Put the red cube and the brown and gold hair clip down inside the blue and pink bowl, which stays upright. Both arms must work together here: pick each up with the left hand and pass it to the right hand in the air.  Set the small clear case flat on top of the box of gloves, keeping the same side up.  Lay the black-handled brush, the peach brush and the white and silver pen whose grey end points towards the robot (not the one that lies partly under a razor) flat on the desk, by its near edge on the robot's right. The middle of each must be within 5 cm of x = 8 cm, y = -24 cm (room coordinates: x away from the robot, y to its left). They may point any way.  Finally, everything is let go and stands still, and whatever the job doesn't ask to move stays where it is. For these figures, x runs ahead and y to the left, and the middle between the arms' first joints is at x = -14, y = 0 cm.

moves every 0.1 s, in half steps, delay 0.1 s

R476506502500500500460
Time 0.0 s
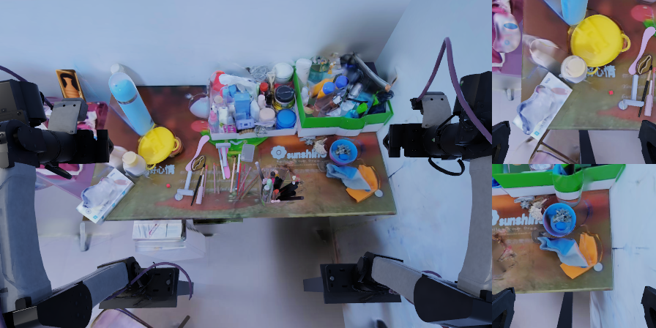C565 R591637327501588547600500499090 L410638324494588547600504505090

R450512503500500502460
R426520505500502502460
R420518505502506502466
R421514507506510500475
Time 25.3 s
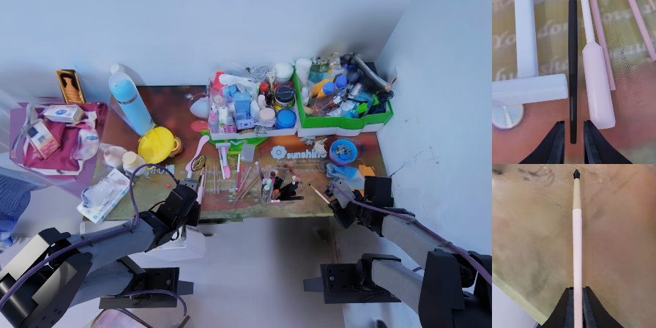C565 R566712312464585540576501565006 L455711313511583555598501479012

L498500502500500502495
L498500502500500502495
L498500502500500502495
L498500502500500502495
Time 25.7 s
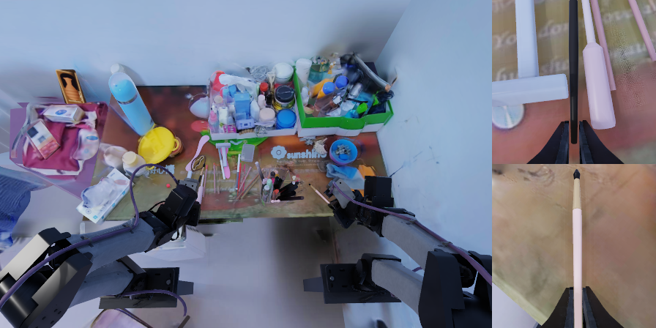C565 R567712312464585540576501565006 L455711313511583555598501479007

R500500500500500500524 L498476502500500502494
R500500500500500500524 L498452502
R500500500500500500518 L500424502500504500494
L502408504500506500494
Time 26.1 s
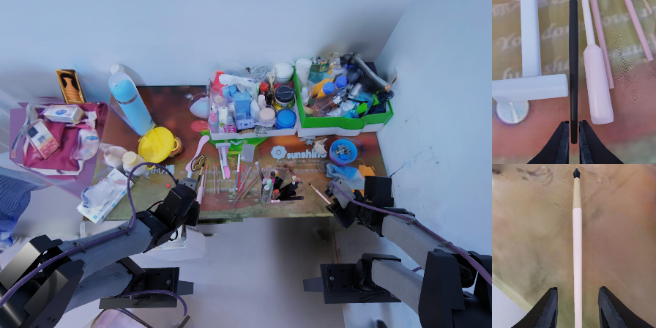C565 R567712312465585540576501565028 L455705313512582556598500479007

L496428496496508504494
L491448491491522507494
L485462489489536509494
R498474500 L486458495490548507494
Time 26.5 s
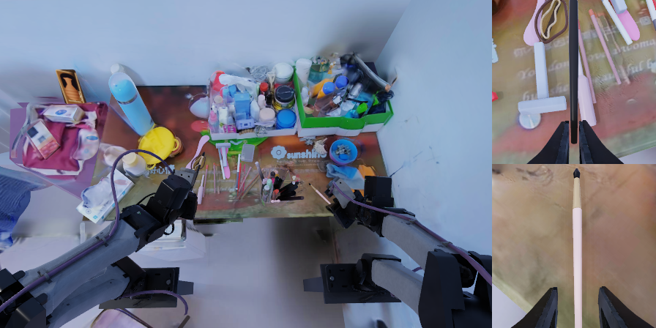C565 R567712312465585540576501565028 L455694315514581558597501475007

R498448500 L496448502494558504494
R493420508500494502500 L504450506496558500494
R489408513500486502500 L508456505496556500494
R484410507496480504500 L512462501496554498494
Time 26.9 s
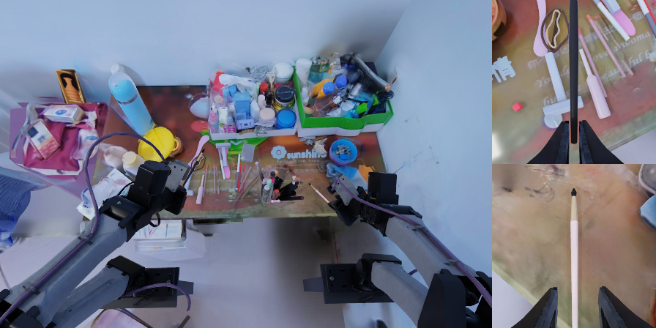C565 R567702315465584542575499566028 L450687318523582552589503455007

R484440495492482503500 L514472499496542498494
R474442496492480505500 L514476503498540498494
R466436502494476506500 L512474507498540496494
R457420513497472508500 L507466514498540496494
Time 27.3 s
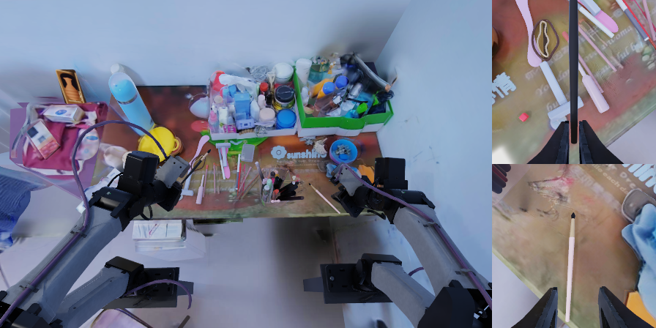C565 R566693316463585537571500570028 L450684319530583547582503442007

R463436512497478508500 L509468513500534494494
R457442509495478508500 L513470513500536494494
R451444511493476508500 L513474513498538494494
R443428520497472508500 L513470521496540494494
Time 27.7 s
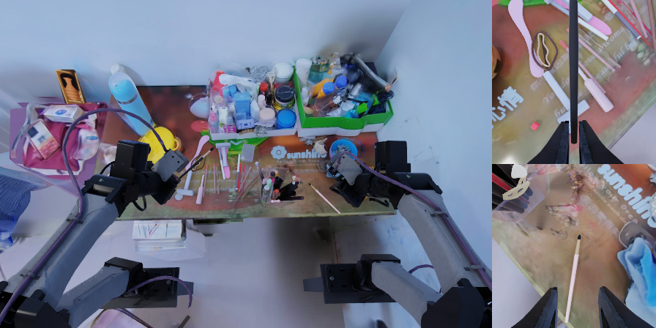C565 R560682320458585531562502578028 L449680322536584541572503430007

R455442519499478508500 L513472515499534492494
R449448517499478508500 L517474515499534492494
R443452516495476508500 L517476515499536492494
R428440525497472508500 L519474523499538492494
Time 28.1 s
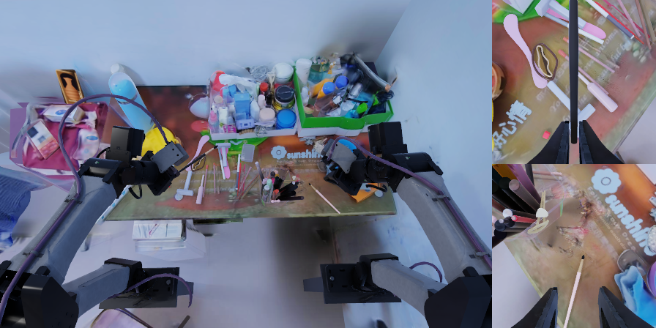C565 R554674324454585527553503585028 L449677326542584535561502421007

R445450520499480508500 L515478517499532492494
R439458518499480508500 L519480515499532492494
R433466518497478508500 L523484516497534492494
R416462529497474508500 L527484524497536490494
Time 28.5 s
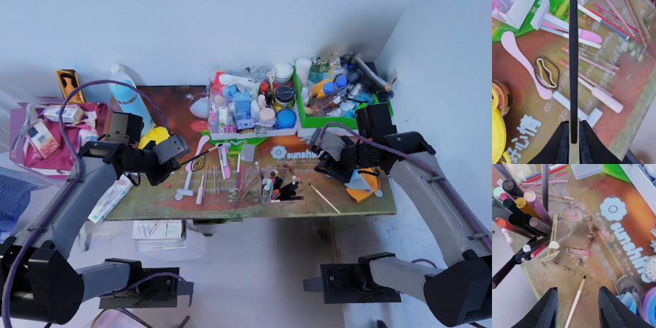C565 R545667328451584521544503590028 L450675331546584529550503413007

R434468524499482508500 L523486518497530490494
R433474520499482508500 L525490514497530490494
R427480519499480508500 L529492514497532490494
R408480528499476508500 L533492520497536490494
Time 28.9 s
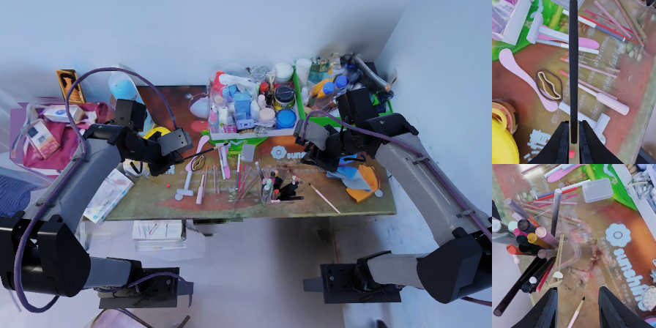C565 R535664333448584517534503594028 L452675336549584522538503407007

R426484521499482508500 L529492514497530490494
R429490517499482508500 L534494508497530490494
R423492519499480508500 L540498505495532490494
R406494526499476508500 L548500509495536490494
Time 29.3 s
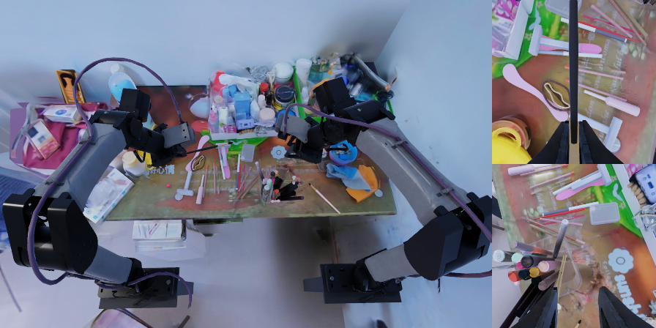C565 R525663336446583512526503596028 L454675340551584517527504404007

R423496517499480508500 L540500505495530490494
R427504513499480508500 L544504499495526490494
R423506513499480508500 L551506493493526490494
R410508520501476508500 L558510496493526490494
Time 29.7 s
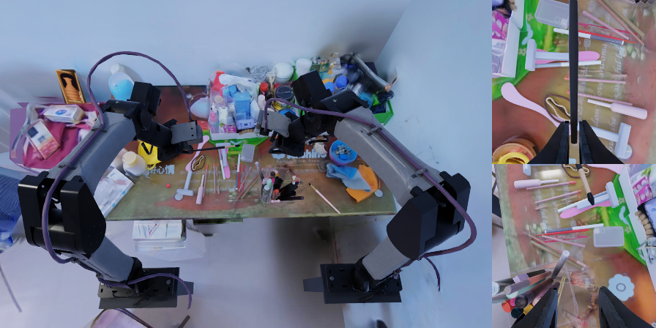C565 R514665340445583507517503598028 L459676343552584511514504401007

R423510513501478508500 L550508495493522490494
R437514506500482506500 L533502492493514490494
R448514503501486508500 L521494491493508490494
R448514505501488508500 L516492493493506490494
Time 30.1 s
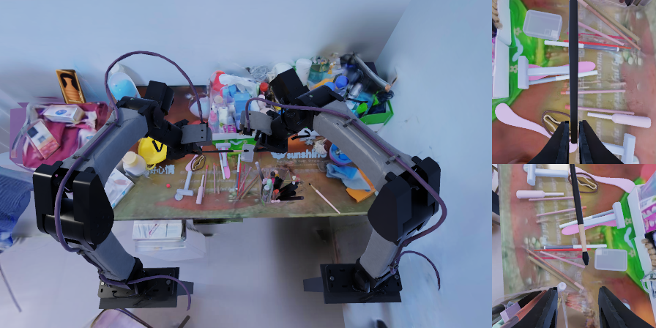C565 R505668342444583502509504600028 L464678343553585506505504400007

R452514503501488508500 L515492491493504490494
R456512505501490508500 L515494491493504490494
R459506507503490508500 L515496491493504490494
R462502506503492508500 L515496491493504490494
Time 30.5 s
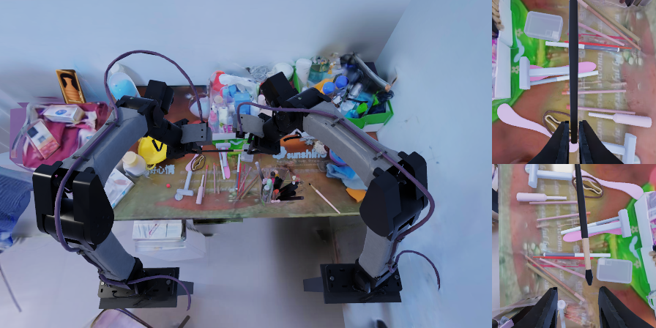C565 R501672342445583499505504600028 L464678344553585506505504400007

R464502506503492508500 L515496491493504490494
R464502506501492508500 L515496491493504490494
R464504506501492508500 L515496491493504490494
R470502504501492508500 L513496491493504490494
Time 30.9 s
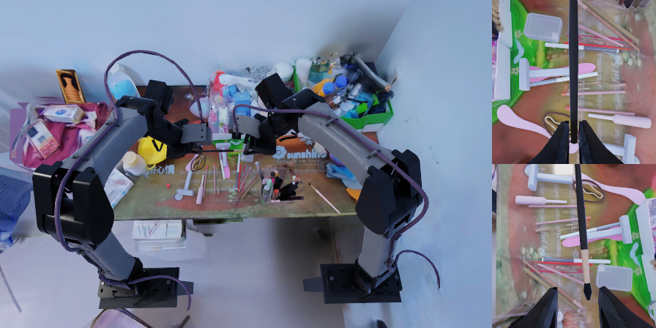C565 R498673343444583499504503600028 L465678343554584505504503400007

R474500500501492508500 L510498493494502494494
R478496501501494508500 L506496496
R478496501501494508500 L504496498
R478496501499494508500 L502498498
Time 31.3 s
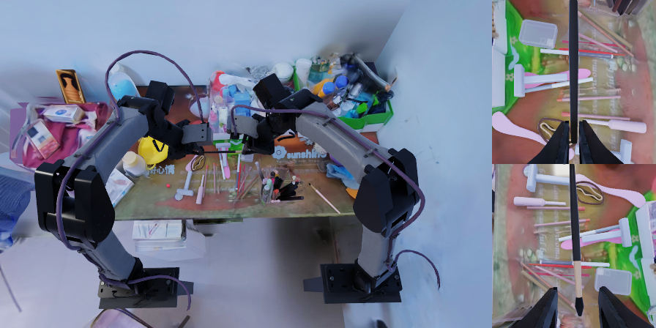C565 R497674343444583499503503600028 L466678342556583503504501400007

R478496499499494508500
R480496499499494508500
R480496499499494508500
R480496499500494506500
R480496499500494506500
R480496501500496506500
R480498499500496506500
R482498499500496506500
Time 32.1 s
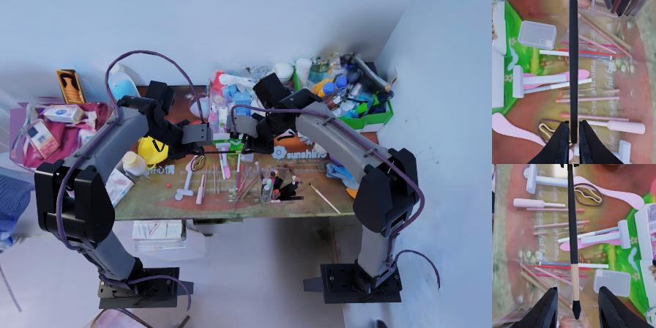C565 R497673343444583499502503600028 L466678342557582503503501400006

R482498499500496506500
R482498499500496506500
R482498499500496506500
R482498499500496506500
R482498499500496506500
R486498499500496504500
R492496501
R496496502
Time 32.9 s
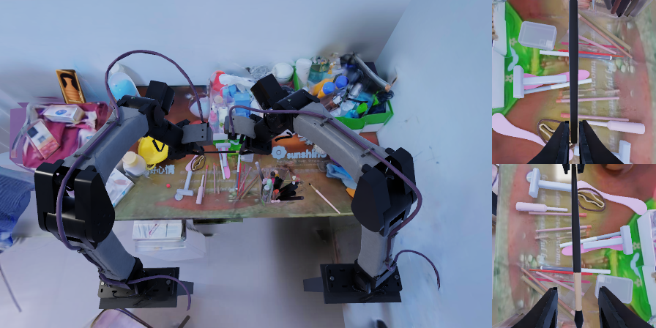C565 R495673343442582498501503600028 L466678342557582503503501400006

R498496502
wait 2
R498508500
R498518498
R498526498
R500532496
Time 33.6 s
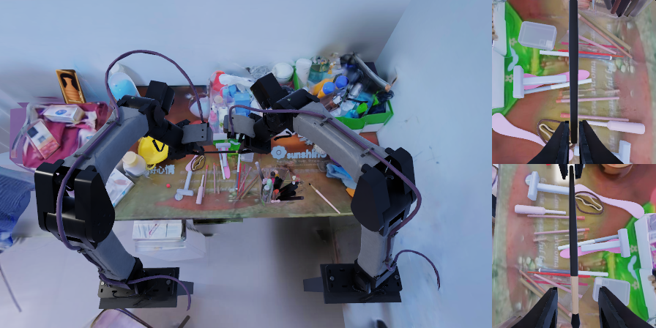C565 R494673344441581499501502600028 L466678342557582503503501400006

R500532494
R500530494
R500530494
R501532492
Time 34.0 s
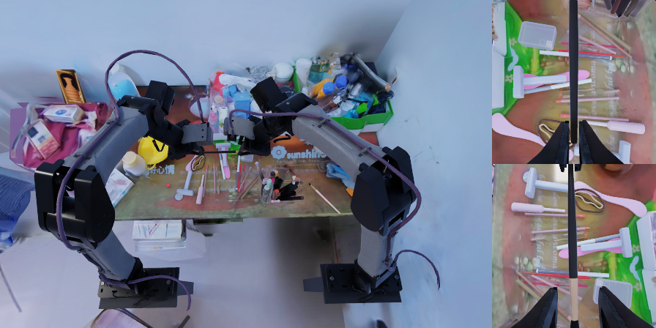C565 R494676344441581499501502600028 L466678342557582503503501400006

R500526494
R500520494
R500516494
R502514494
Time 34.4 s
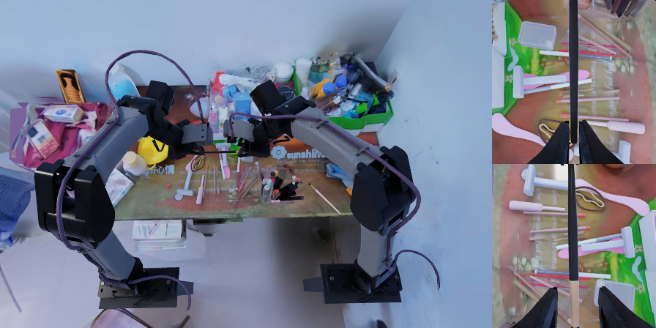C565 R494678344441581499500502600028 L466678342557582503503501400006

R503514492
R505516492
R505516492
R505516492
R505516492
R505516492
R505512492
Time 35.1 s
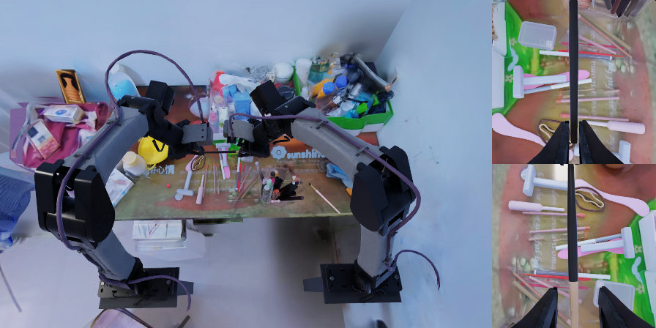C565 R494679343441581499500502600028 L466678342557582503503501400006

R502508496
hold
hold
hold
R500502498500500500472
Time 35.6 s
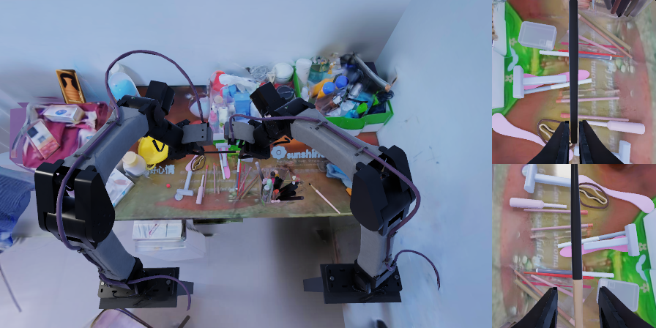C565 R494680343442581498500503600028 L466678342557582503503501400006

R500502498500500500472
R500500498500500500490
R500498500500500500495
R500498500500500500495
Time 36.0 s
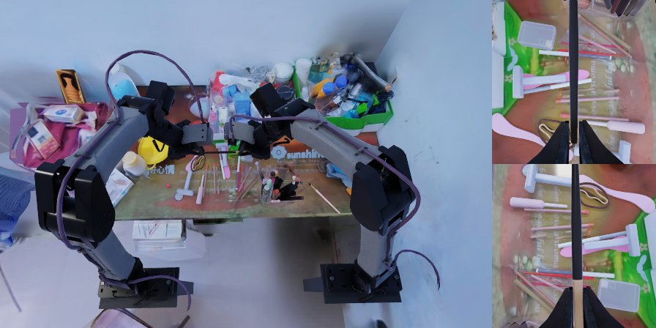C565 R494680343442581498500503600006 L466678342557582502503501400006

R500498500500500500495
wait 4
L500498502500500500540
L500498502500500500540
L500498500500500500536
L500502498498500500510
L500502498498500500505
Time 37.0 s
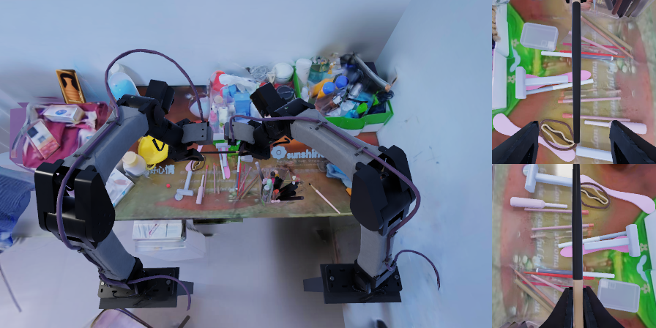C565 R494680343442581498500503600006 L466677343557582503503502400053

L500502496
L500502496
hold
L484482497
L470462496
R524488500500502500495 L471436508498484502500
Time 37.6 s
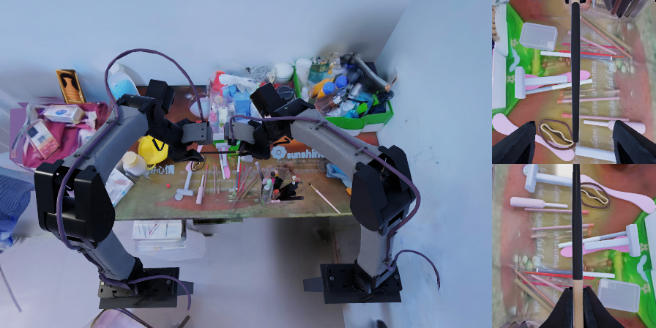C565 R494680343442581498500503600006 L466676343557582503503501400053

R548478501500504500495 L477420515496470504500
R546478501 L486440507496472504500
R564464502502514502495 L495446510496470506500
R574450503506522502495 L501454512495468510500
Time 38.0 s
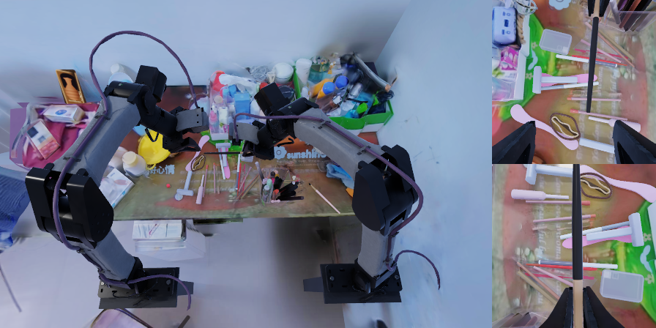C565 R499681343443582497502505600006 L464666346557582508515499401053

R588440504506528502495 L507448522497464510500
R570444509508524505495 L505458518499472510500
R573460511506528500495 L509470519497470510500
R582478503502530498495 L515478523495466512500
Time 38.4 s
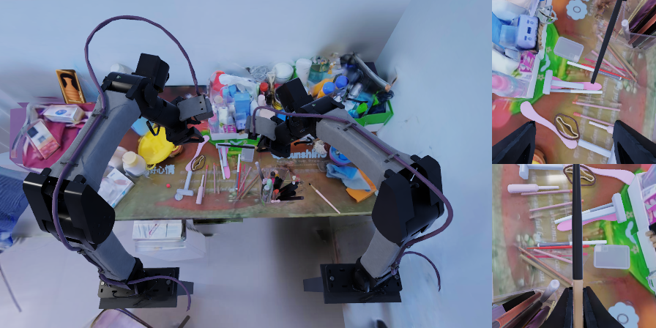C565 R510674343441581505513504599006 L467659349554583515528499404053

R598482504500534496495 L524478532495464512500
R581478511504528498495 L518488529497470510500
R580482509506528496495 L518504531495468512500
R584494501504528496495 L522514531495464512500
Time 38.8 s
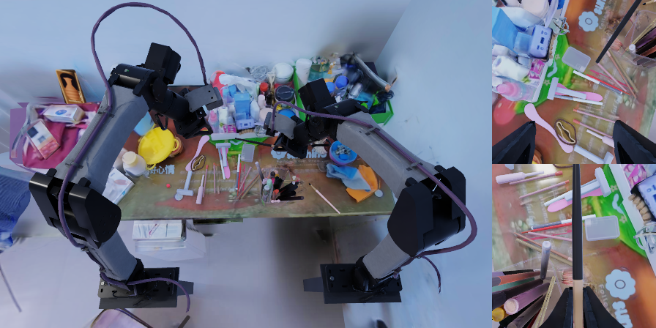C565 R522673343443581511527506596006 L473655351549585520540498408053

R596502496502532494495 L534512538497462512500
R582496505506528494495 L526508534499468510500
R578500503506526494495 L524514538503466510500
R578508497506524494495 L523520540503462510500
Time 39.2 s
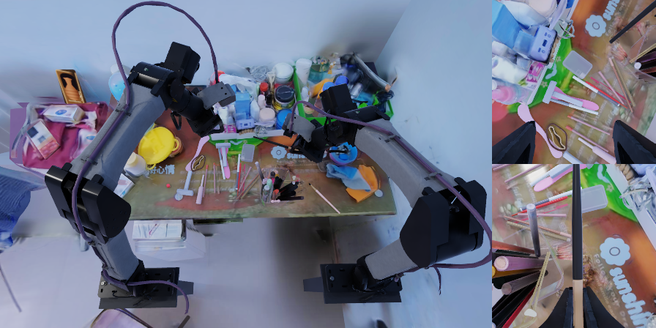C565 R533674342446583516539508592006 L479656354543587522551496414053

R591518490504528494495 L531528542503460510500
R576510497506524494495 L526522538505468508500
R571512493507522492495 L522526537507466509500
R571518489509522493495 L522528537507464510500
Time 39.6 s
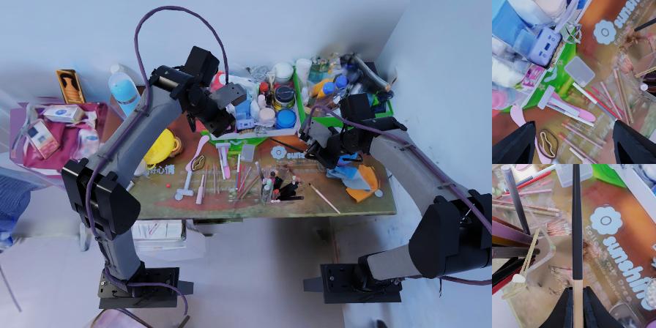C565 R544678339449584519548509587006 L485660355538589525561496421053

R582530477507524492495 L528534538507460510500
R569522486507520492495 L522534533505468508500
R561524484509518493495 L518536535507466509500
R558530478510518493495 L516534537509462509500
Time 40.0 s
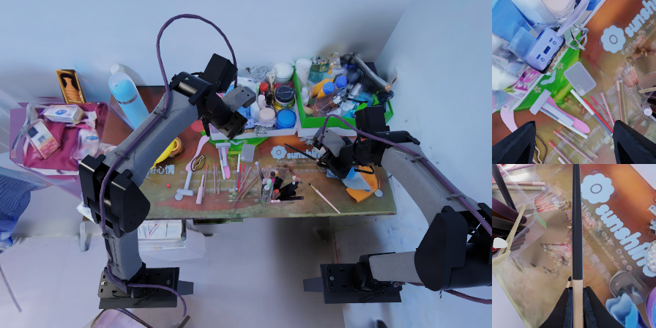C565 R554684335453585523558510581006 L491666356530591528572497431053

R565542462510520493495 L520540535509460511500
R554528475510516493495 L516536529507468509500
R542528475514514493495 L514540529507466509500
R536534468516514495495 L510538533509462509500
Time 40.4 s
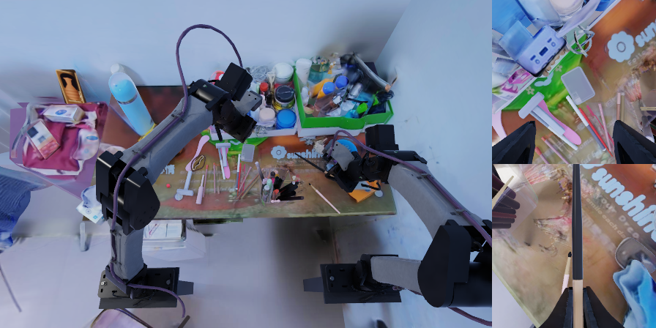C565 R561690328455585527565510576006 L495673357523593530581499441053

R537548450514518495495 L514546533511458509500
R532530470512514495495 L510534529511468509500
R518526473516514495495 L508540527509466509500
R510530471518516497495 L504544526509462509500
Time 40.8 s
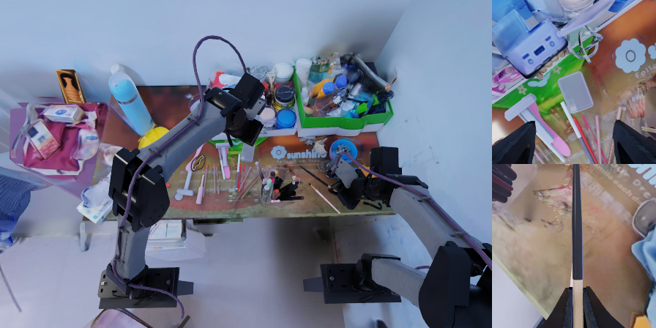C565 R564697320457585531568509572006 L498679357516593532588501452053

R505542450516518497495 L506552528509460509500
R503554460514518497495 L504562524509458511500
R499558478514516497495 L503562522509456511500
R497560488514514497495 L496554524511458511500
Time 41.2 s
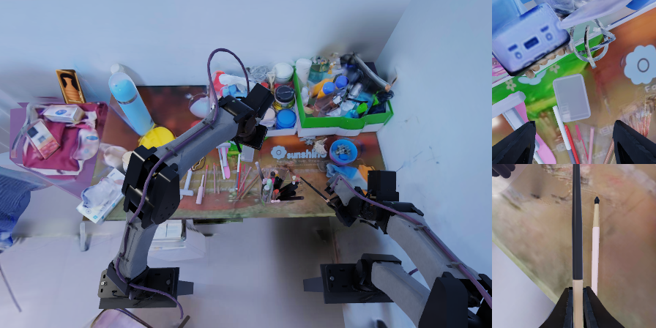C565 R562707309458583536573507568006 L501690357506595532595505469053

R502536504514514497495 L492532526513468509500
R507512518514512497495 L490530525514476507500
R510496529514510497495 L488528525514482505500
R511498519510506497495 L488536523512486507500
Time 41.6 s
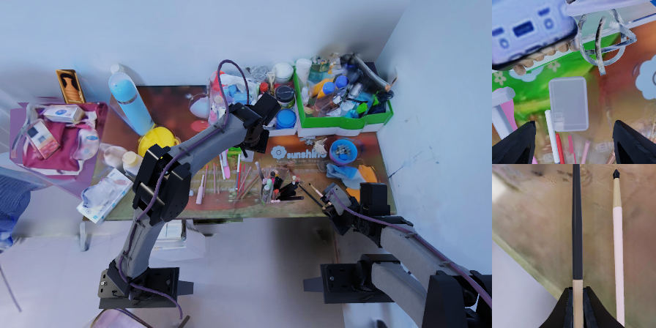C565 R561711308459582539575506566006 L502694358501594533598506480053

R511500511508506495495 L485546517509490509500
R510500507506504494495 L483548513507492510500
R510502507506504494495 L483542511507494510500
R510502507506504494495 L485534513507494509500
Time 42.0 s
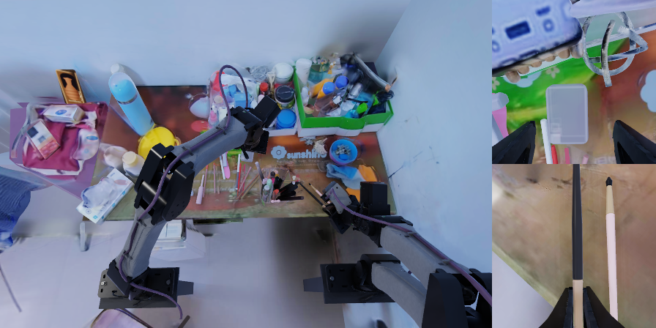C565 R561711309459582541575505566006 L502699358501594534598506483053

R510502505506504496495 L485532511507494509500
R510502505504504496495 L485534511507494510500
R510502503504504496495 L483536509507494510500
R510502503504504496495 L483530509505494510500
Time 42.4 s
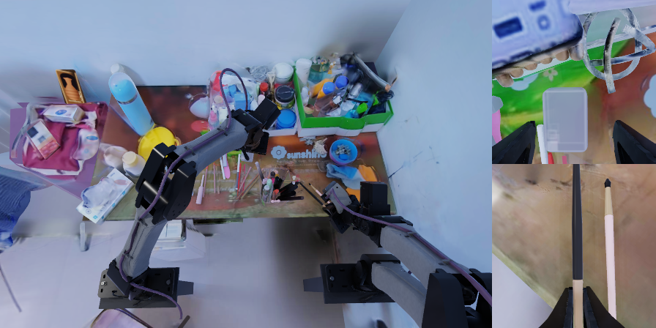C565 R562711309459582541575505566006 L502701359501594535599505484053

R510502503504504496495 L481524509505496510500
R510502503504504496495 L483518509507496510500
R510502503504504496495 L483514511507496510500
R508502505504504496495 L483514509507496510500
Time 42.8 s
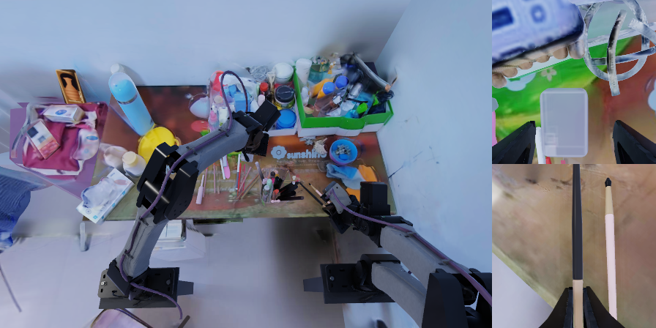C565 R562711309459582541575505566006 L502703359500594535599505484053

R506500504504502496495 L481514509505496510500
R506498506 L481516509505496510500
R504498504 L483514509505496510500
R504498504 L481514509505496510500
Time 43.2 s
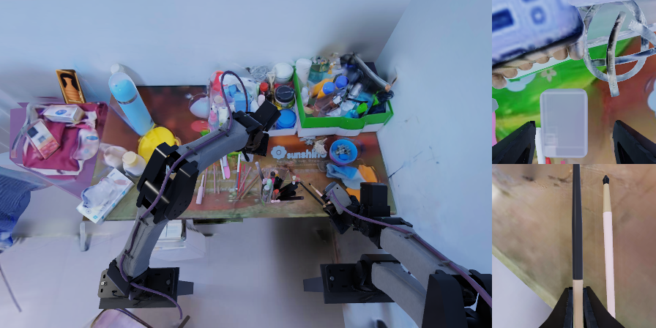C565 R562712309460582542576503565006 L502703359500594535599505485053

R504498504 L483514509507496510500
R504498504 L483514509507496510500
R504498504 L483514509507496510500
R504498504 L481514509505496510500
R504498504 L481514509505496510500
R502498504 L484514507505496508500
L486512505503498508500
L486512505503498508500
